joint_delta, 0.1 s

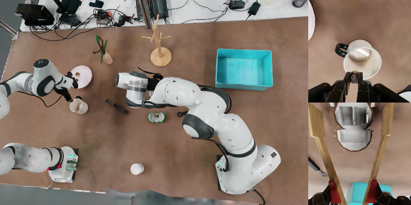R joints 37 46 22 -82 -45 84 -31, 456 -157 111, 13 -70 -70, 98 21 -3, 74. L joints -13 -9 0 -147 4 123 37, 363 468 151, -23 9 -97, -77 -63 12, 19. Camera 31 -244 1247, 27 15 -95, 4 -99 -14

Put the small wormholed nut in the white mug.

R501501499502506500516499 L495499496466474527474482
